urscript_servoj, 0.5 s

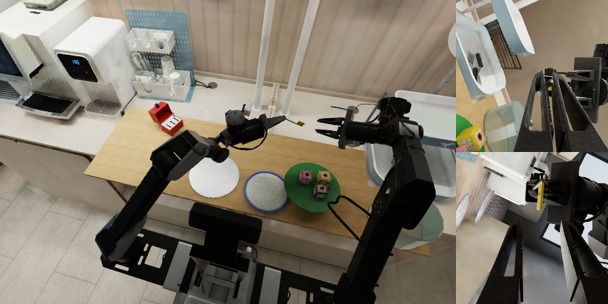R joints -1 132 -126 52 64 99, 463 -191 342, 26 90 -35, -90 10 -42, 26. L joints -34 141 -87 -60 -19 -73, 484 -74 321, 58 -81 10, -37 -15 92, 3. Camera -95 -41 904, 56 15 -82, 26 -97 0
servoj([-0.0204, 2.3119, -2.2045, 0.9086, 1.1135, 1.7341]) # right
rq_move(183) # right
servoj([-0.5905, 2.4685, -1.5246, -1.0555, -0.3311, -1.2763]) # left
rq_move(246) # left

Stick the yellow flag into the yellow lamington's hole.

servoj([-0.0283, 2.3446, -2.2502, 0.9146, 1.1673, 1.8351]) # right
rq_move(182) # right
servoj([-0.6399, 2.5339, -1.6598, -1.0386, -0.2870, -1.3385]) # left
rq_move(255) # left
